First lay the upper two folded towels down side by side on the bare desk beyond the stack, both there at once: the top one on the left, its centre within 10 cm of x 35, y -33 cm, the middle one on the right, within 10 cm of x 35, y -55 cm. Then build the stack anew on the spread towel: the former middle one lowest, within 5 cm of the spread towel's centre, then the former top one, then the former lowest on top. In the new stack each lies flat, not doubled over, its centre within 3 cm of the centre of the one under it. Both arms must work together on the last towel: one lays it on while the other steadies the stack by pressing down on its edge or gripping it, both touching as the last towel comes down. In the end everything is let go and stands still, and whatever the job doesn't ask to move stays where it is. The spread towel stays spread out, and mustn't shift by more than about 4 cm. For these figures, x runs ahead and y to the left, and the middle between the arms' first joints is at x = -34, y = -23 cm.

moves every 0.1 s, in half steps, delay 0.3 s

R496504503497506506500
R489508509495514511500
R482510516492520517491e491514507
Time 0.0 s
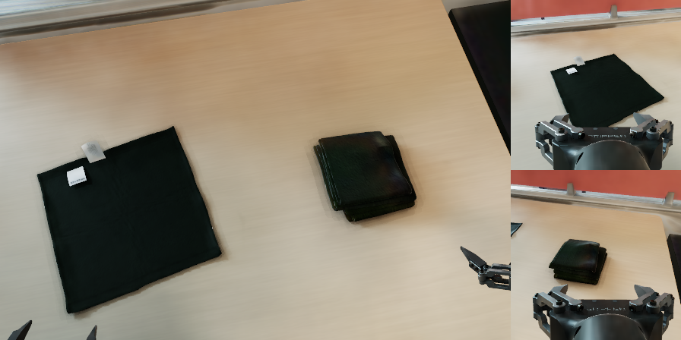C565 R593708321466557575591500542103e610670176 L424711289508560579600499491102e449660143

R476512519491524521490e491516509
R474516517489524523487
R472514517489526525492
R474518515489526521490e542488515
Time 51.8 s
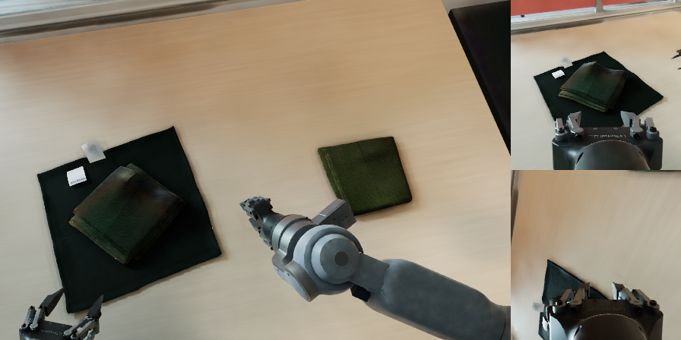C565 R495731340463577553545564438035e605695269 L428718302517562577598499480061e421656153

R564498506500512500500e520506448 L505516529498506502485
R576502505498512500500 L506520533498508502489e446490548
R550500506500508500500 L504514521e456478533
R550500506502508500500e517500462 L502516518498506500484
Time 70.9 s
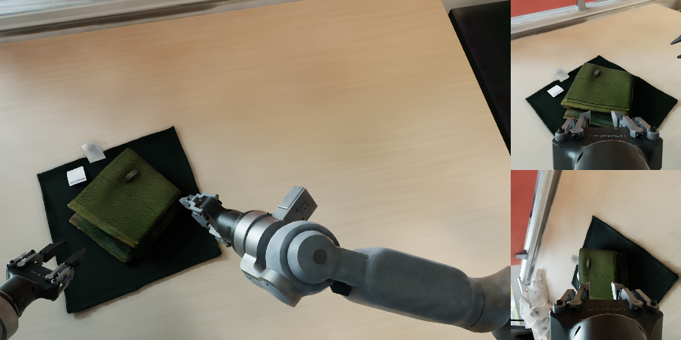C565 R468711334442565549550576458035e597692282 L421720321530564570592500461035e390641182

hold
hold
hold
hold
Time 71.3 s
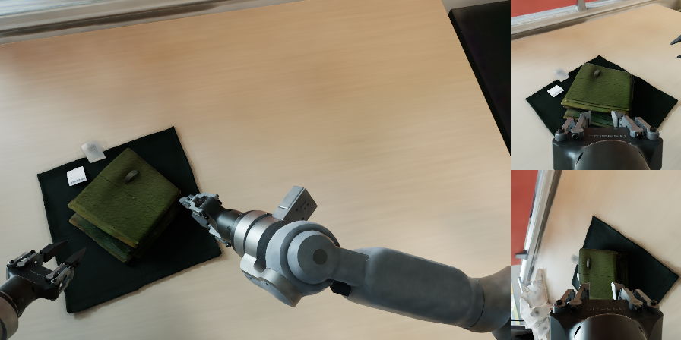C565 R468711334442565549550576458035e597692282 L421720321530564570592500461035e390641182

hold
hold
hold
hold
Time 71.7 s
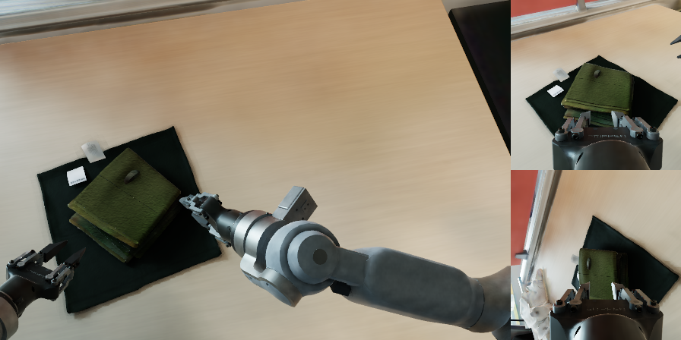C565 R468711334442565549550576458035e597692282 L421720321530564570592500461035e390641182

done
